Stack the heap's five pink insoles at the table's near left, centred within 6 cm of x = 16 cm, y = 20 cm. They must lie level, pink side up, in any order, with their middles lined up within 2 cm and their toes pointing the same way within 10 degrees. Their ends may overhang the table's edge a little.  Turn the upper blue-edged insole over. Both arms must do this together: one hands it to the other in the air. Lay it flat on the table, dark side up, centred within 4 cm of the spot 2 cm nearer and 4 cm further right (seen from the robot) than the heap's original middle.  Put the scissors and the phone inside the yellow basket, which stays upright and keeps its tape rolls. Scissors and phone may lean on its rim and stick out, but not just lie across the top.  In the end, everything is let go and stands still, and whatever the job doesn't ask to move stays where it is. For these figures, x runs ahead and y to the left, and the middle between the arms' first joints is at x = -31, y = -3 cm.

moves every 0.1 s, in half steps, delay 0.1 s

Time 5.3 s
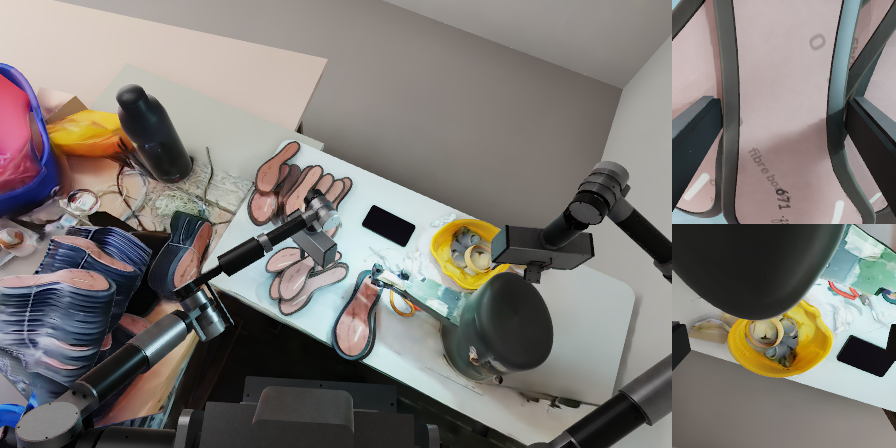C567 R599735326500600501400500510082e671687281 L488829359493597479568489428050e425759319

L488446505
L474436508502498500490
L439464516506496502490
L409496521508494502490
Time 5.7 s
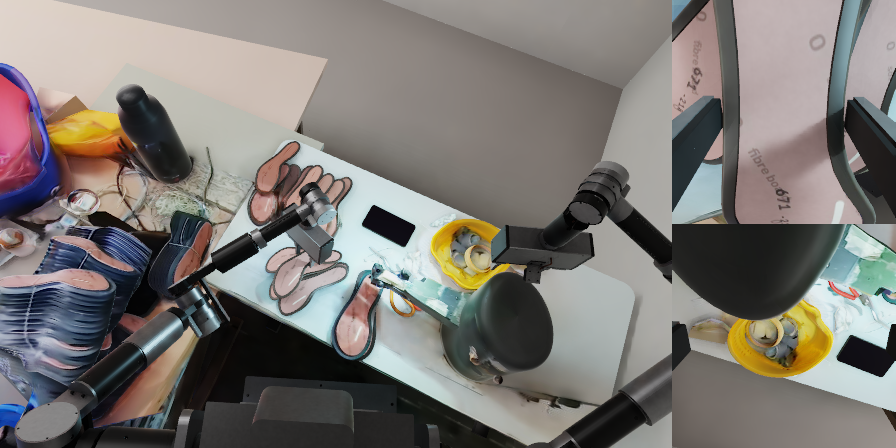C567 R599735326500600501400500510082e671687281 L482818361493598481569491428050e418760320

L391512522508492504490
L381518523508492504490e401526494
L381520523506492504490
L381520523506492506490
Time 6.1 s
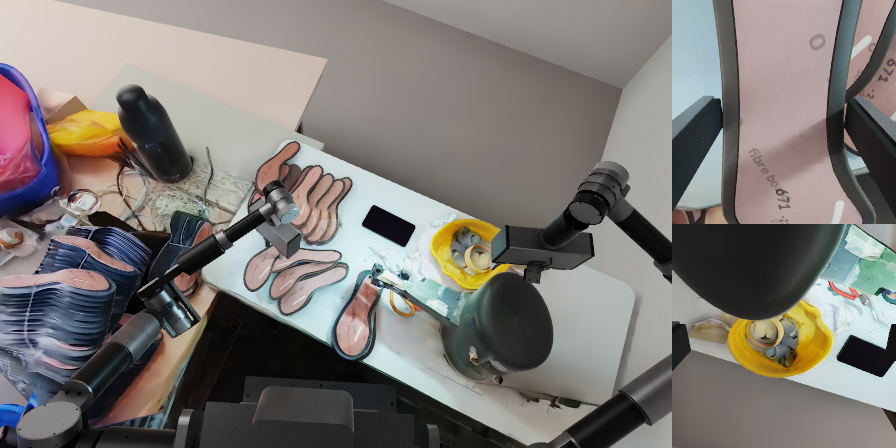C567 R599735326500600501400500510082e671687281 L457821366491599486573497432050e400765319

L411526517506494504490
L431536512504496502490
L462544506
L488552501
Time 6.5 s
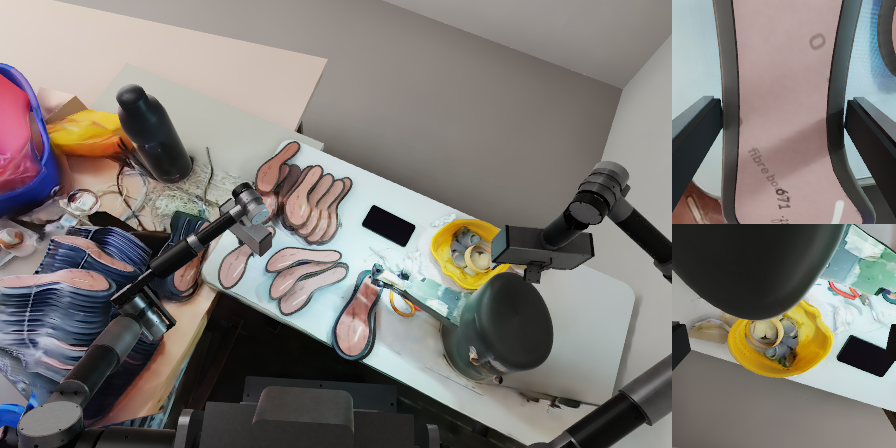C567 R599735326500600501400500510082e671687281 L443828369490599489575500434050e388768316

L498542498
L500528498
L500514498
hold
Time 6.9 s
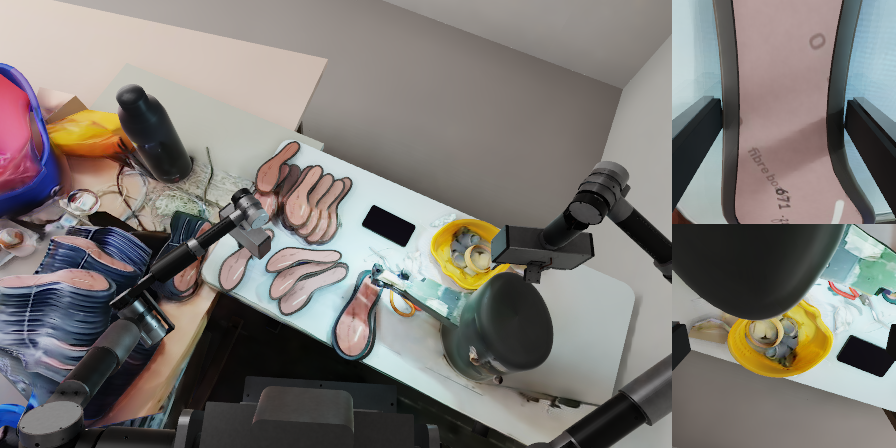C567 R599735326500600501400500510082e671687281 L442835369490599489576500435050e387770315

hold
hold
L500498500500500500515
L500500500500500500515
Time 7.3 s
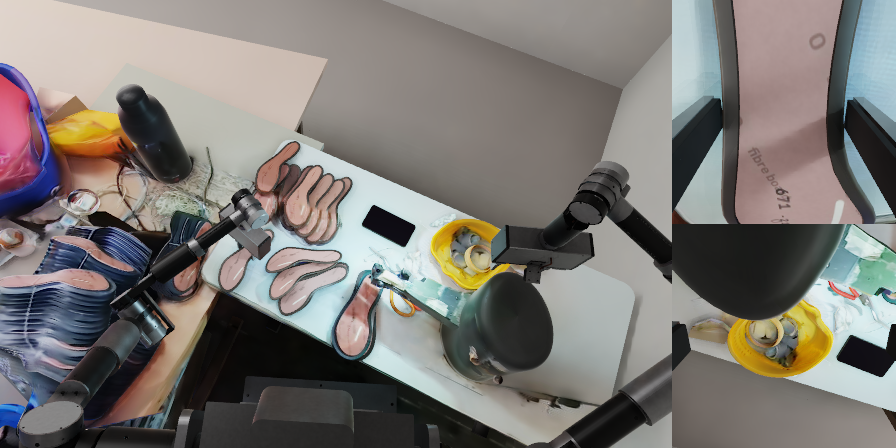C567 R599735326500600501400500510082e671687281 L442835369490599489576500435059e387770315

L500500500500500500505
hold
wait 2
L500482500
L500462500
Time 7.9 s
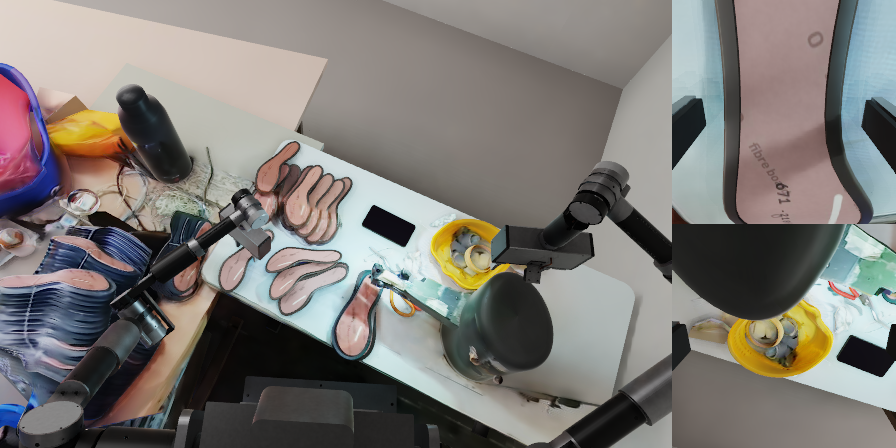C567 R599735326500600501400500510082e671687281 L442834369490599489576500434064e388769316

L512434503
L522412503
L562416504506524492500
L594430504507546486500
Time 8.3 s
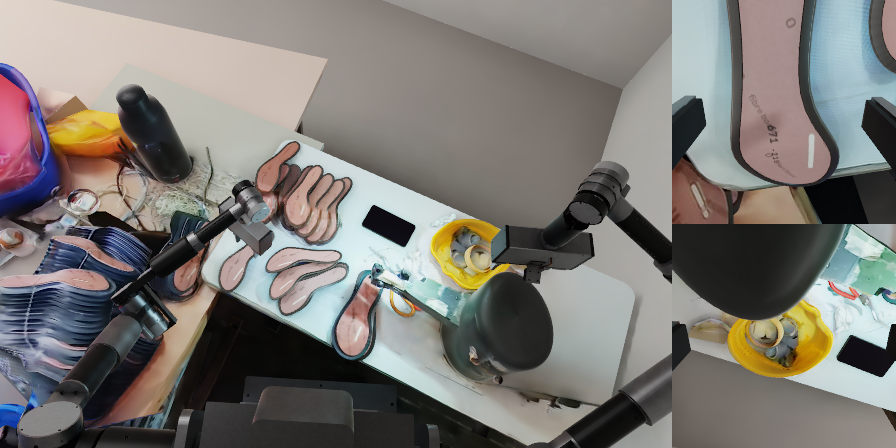C567 R599735326500600501400500510082e671687281 L448818369491599490571499429064e391766319

L610448501507550486500
L614460503509548485500e565484510
L620462501507548486500e571484508
L620464499507546484500
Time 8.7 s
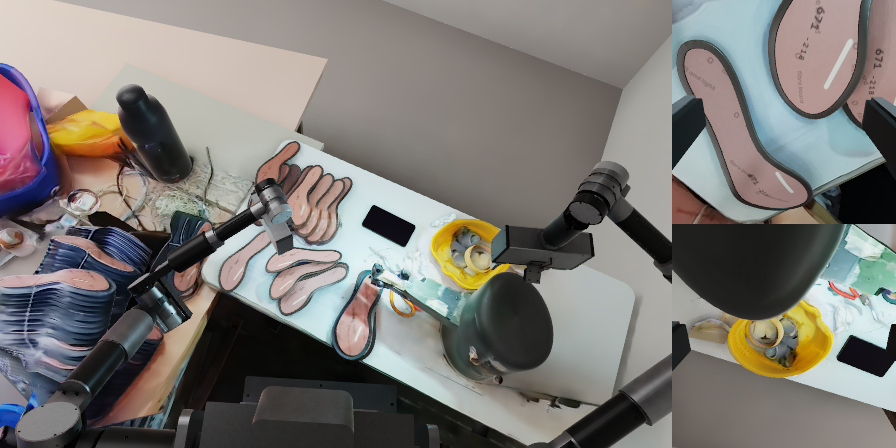C567 R599735326500600501400500510082e671687281 L472809369500600497539497408064e402761322

L610464499507544486500
L596468500505540488500
L570476502504528492500
L544484501504516496500
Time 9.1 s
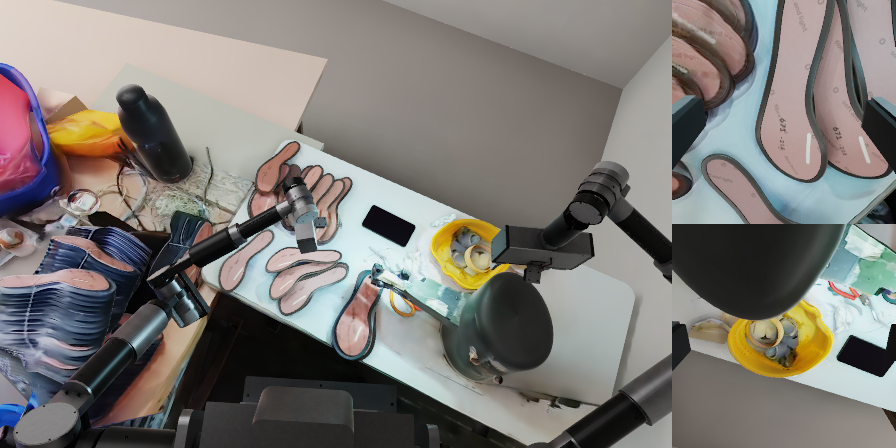C567 R599735326500600501400500510082e671687281 L492803369509600500511499401064e413756324

L522492501502508498500e518500497
L504498500
hold
hold
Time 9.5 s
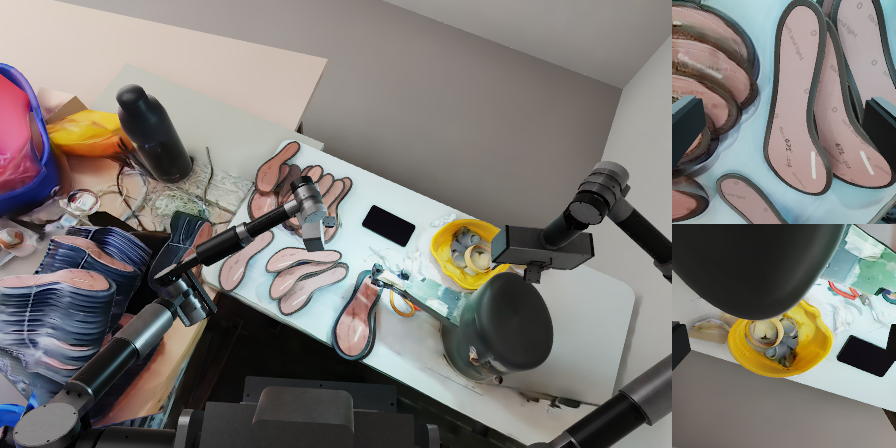C567 R599735326500600501400500510082e671687281 L495801370510599501507500400064e416754325

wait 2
L494520498492500502500
L488540499486502505500
L478570499477506509500
L470592498467508514500
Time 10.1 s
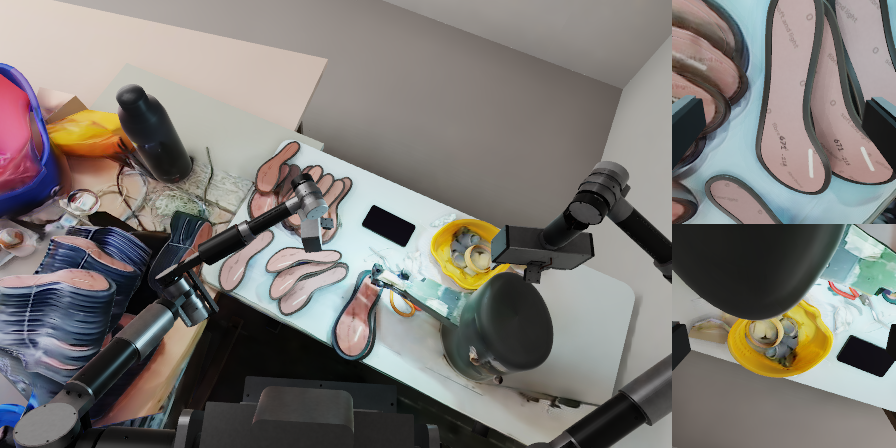C567 R599735326500600501400500510082e671687281 L492811369505599489505489401064e420752325

L470592496467504516500
L478578497471504514500
L484556497481502509500
L496528494494502502500
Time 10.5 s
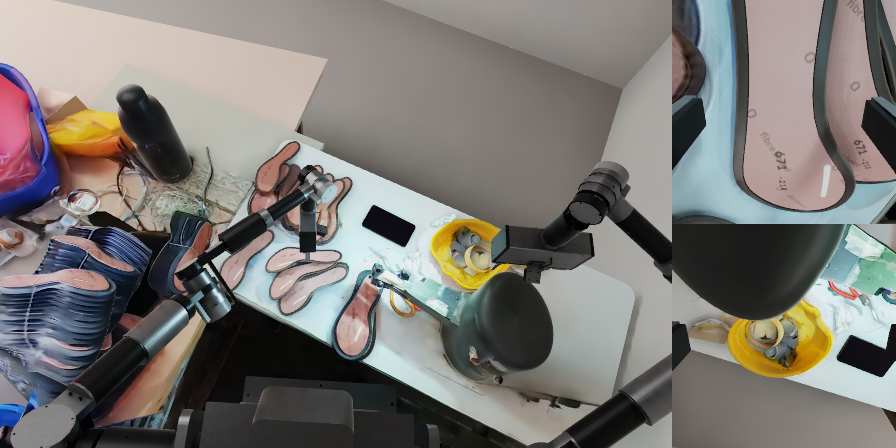C567 R599735326500600501400500510082e671687281 L486828368496595469504469405064e431744325

L498526492
L498528492e506500498
L498526492e504502498
L496524494
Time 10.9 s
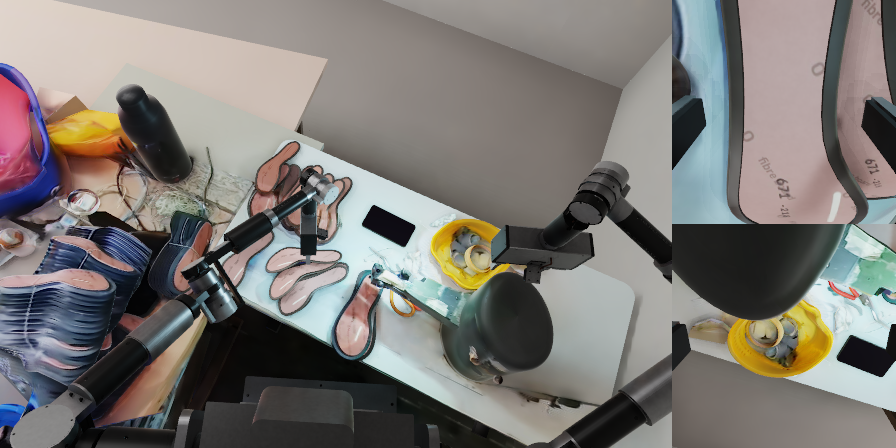C567 R599735326500600501400500510082e671687281 L487833367497595468503469405064e434742325

L498514494
L500504498
Le508494500
hold
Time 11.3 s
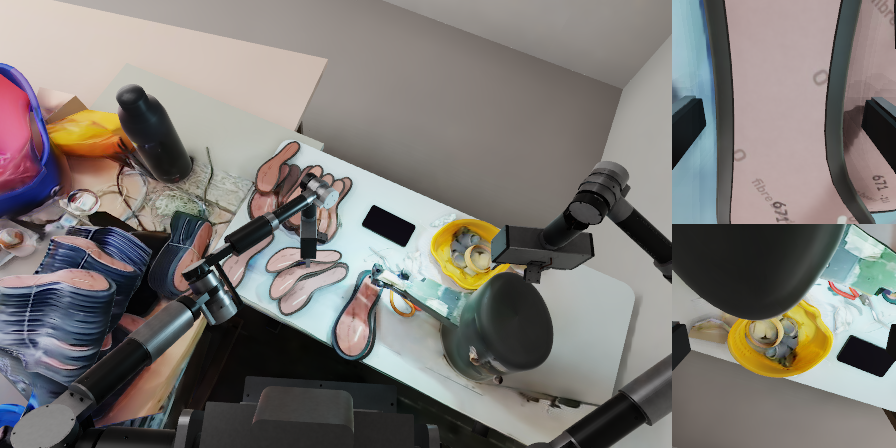C567 R599735326500600501400500510082e671687281 L486835366496595468503468405064e434743324

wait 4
L500494502
L500488504
L500490502
hold
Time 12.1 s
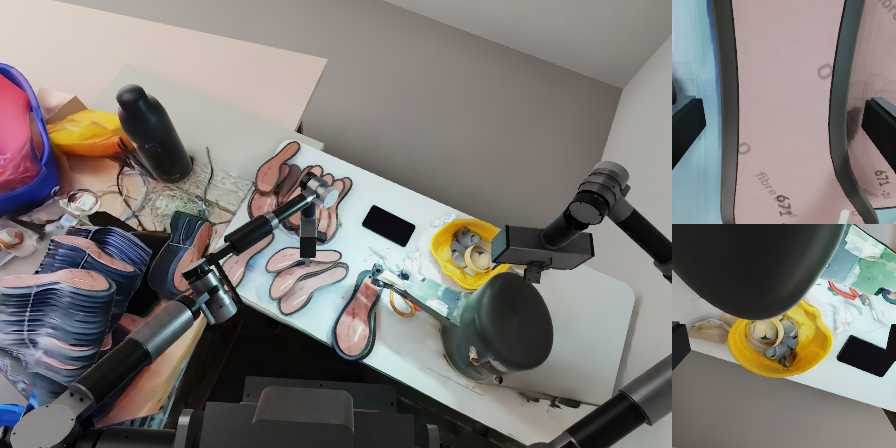C567 R599735326500600501400500510082e671687281 L487834367496595469502469405064e434743324

Le506494500
Le508494500
hold
L500500500498498500477e506492500
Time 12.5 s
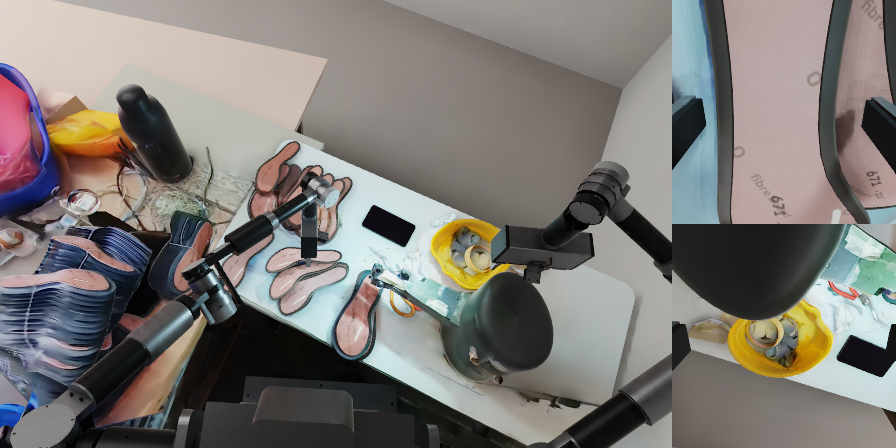C567 R599735326500600501400500510082e671687281 L487834366496595468502468405064e434743325

L500500500500500500477e508492500
L500500500500500500492
L498502500500500500493
L502498500500500500493
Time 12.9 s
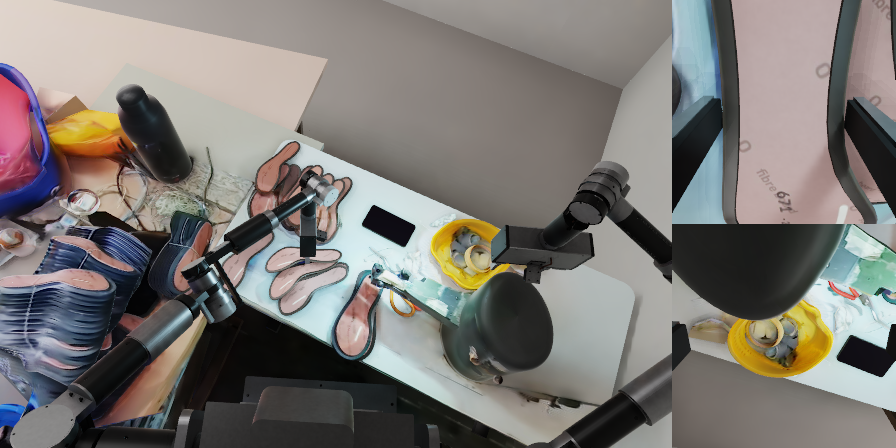C567 R599735326500600501400500510082e671687281 L486833367496595468503469405050e434742325

hold
hold
hold
hold
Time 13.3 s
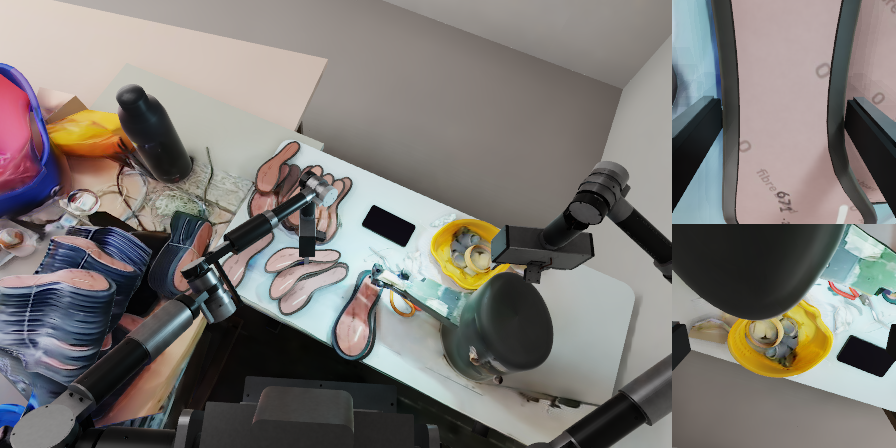C567 R599735326500600501400500510082e671687281 L486834367496595468504468405050e433743325

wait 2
L500480500
L500460500
L486444503502496502490
L468436504504490504490
L436464506510468507490
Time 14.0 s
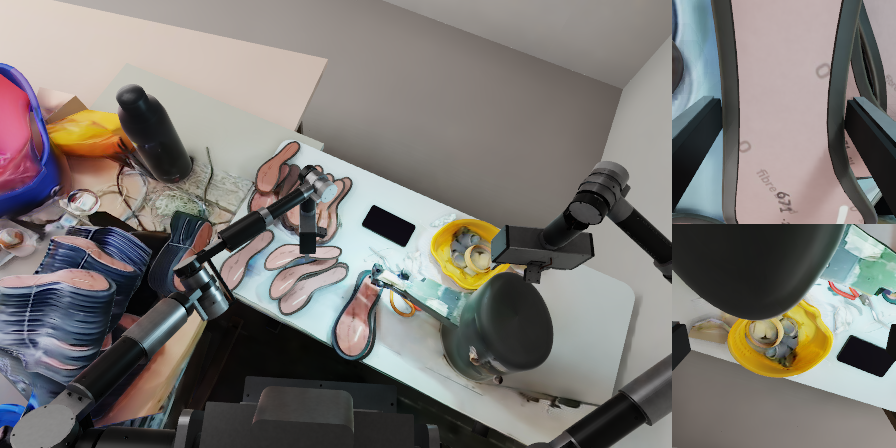C567 R599735326500600501400500510082e671687281 L485821367496595470507470405050e424746326

L408488505517450513490
L388504505519446517490e390578476
L384508505519444517490e404574466
L392510500517446513490
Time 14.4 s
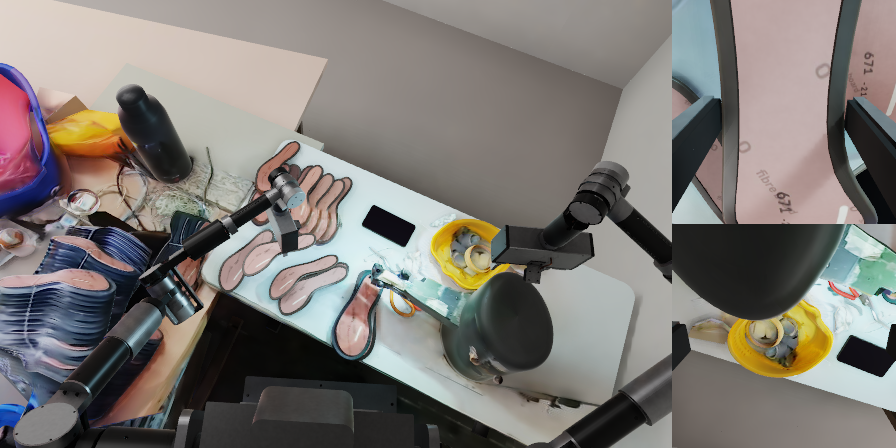C567 R599735326500600501400500510082e671687281 L463820368495598481548486413050e403758324

L386510503517446515490
L414516501513458513490
L442524499508472508490
L470542500504486504490
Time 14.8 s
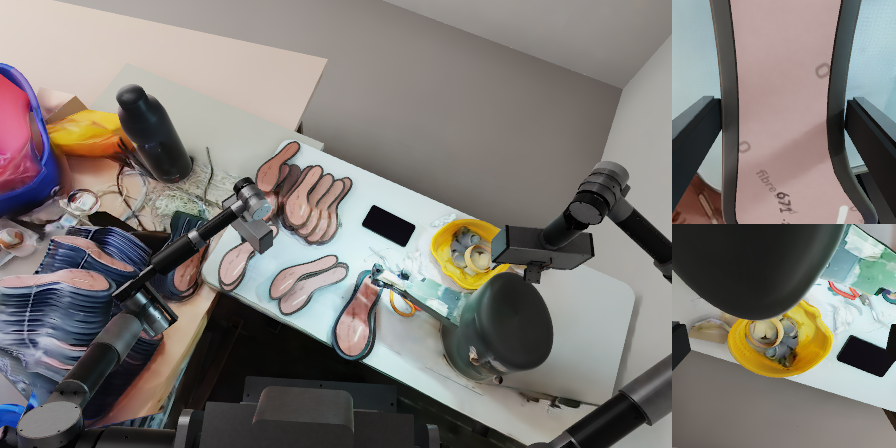C567 R599735326500600501400500510082e671687281 L444823369490599488574499432050e389767318

L488554499
L496544496
L498532498
L500516500
